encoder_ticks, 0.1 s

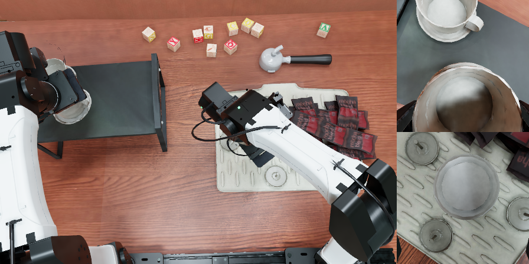R joints 41 104 82 -69 22 96, 296 -86 135, 23 -29 -93, -83 -55 -4, 100. L joints 16 89 93 -67 3 -12, 353 340 268, 45 7 -89, 42 -90 14, 75. Camera 25 36 895, 35 2 -94, -3 -100 -3
2513,3229,2986,1264,2295,3142,100,2226,3059,3107,1282,2077,1910,75

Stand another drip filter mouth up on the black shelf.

2502,3277,3018,1246,2321,3169,100,2247,3033,3079,1321,2032,1966,34
